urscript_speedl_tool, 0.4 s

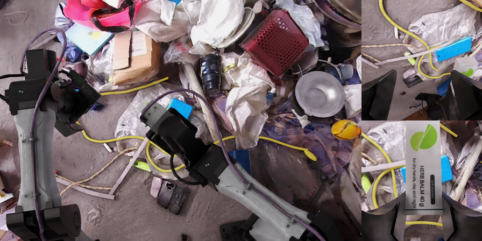R -28 876 248, -43 64 63, 67 -24 70, 46. L -240 828 274, 10 96 26, 67 -26 69, 83. Camera 1040, 0 96 30, 100 0 0

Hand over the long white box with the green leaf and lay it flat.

speedl(in_tool([0.022, -0.064, 0.019, 0.11, 0.04, -0.15]), a=5) # right
rq_move(177) # right
speedl(in_tool([-0.039, 0.043, 0.041, 0.01, -0.05, -0.15]), a=5) # left
rq_move(14) # left
